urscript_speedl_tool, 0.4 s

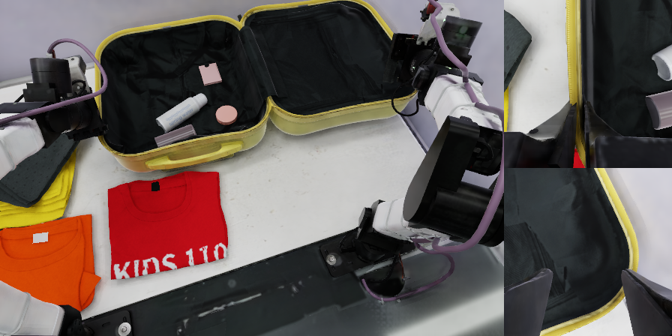R 348 551 571, 11 48 87, 99 1 -13, 68. L -348 601 450, -10 73 67, 97 -9 24, 10. Camera 719, -1 87 49, 100 1 0

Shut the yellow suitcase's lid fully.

speedl(in_tool([-0.020, 0.049, -0.003, -0.05, 0.04, 0.03]), a=5) # right
rq_move(64) # right
speedl(in_tool([0.001, 0.001, 0.001, 0.00, 0.00, 0.00]), a=5) # left
rq_move(255) # left
